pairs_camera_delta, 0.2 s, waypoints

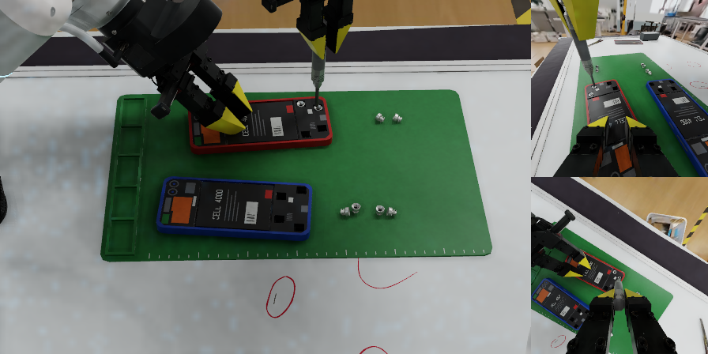R 59 -142 1124, -2 66 75, 84 -40 37, 14. L -29 -71 1166, 68 61 41, -25 71 -66, 24. Camera 846, 0 -68 -73

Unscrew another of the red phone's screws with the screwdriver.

R: position x=+2 y=+6 z=+7 rotation rx=+0.0 ry=-0.4 rz=-0.3 grip=-14 | L: position x=+0 y=+2 z=+2 rotation rx=+0.1 ry=-0.1 rz=+0.1 grip=+1
